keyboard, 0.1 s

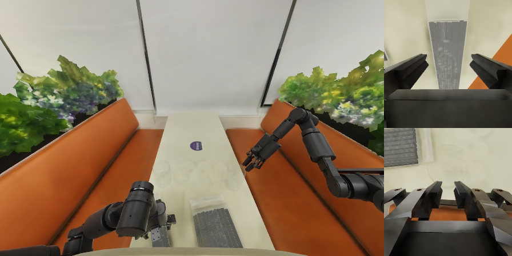R 301 549 490, -43 90 -3, -7 0 100, 23. L -139 656 234, -3 100 9, -94 0 -35, 76. Base. Camera 703, 0 53 85, 100 0 0

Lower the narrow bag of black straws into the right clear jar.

R> z2 L> d3 f4 s2
